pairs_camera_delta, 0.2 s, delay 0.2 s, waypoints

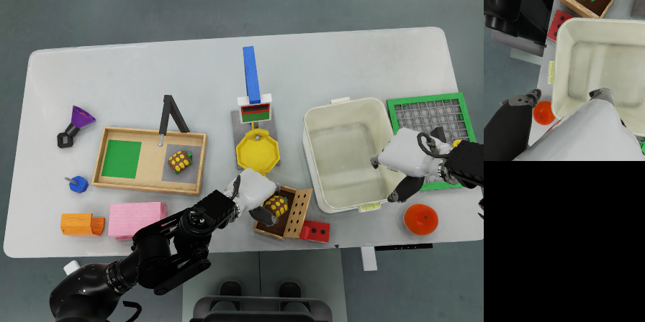R 293 39 743, -4 46 89, -26 -86 44, 60, tips 42 84 228, 50 164 224, 11 109 168, -6 123 161, -22 138 155. L 68 107 865, 49 41 77, 8 -90 43, 50, tips -44 87 231, -53 156 229, -16 105 170, 1 120 164, 17 134 159. Camera 869, -5 -29 -96

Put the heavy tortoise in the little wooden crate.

R: position x=+0 y=+0 z=+0 grip=-1 thumb thumb_x=+0 thumb_y=-1 thumb_z=+0 index index_x=+0 index_y=+0 index_z=+0 | L: position x=+3 y=+4 z=+7 rotation rx=-0.2 ry=+0.1 rz=+0.2 grip=-13 thumb thumb_x=-1 thumb_y=-1 thumb_z=+0 index index_x=+0 index_y=+1 index_z=+0 middle middle_x=+0 middle_y=+0 middle_z=+0
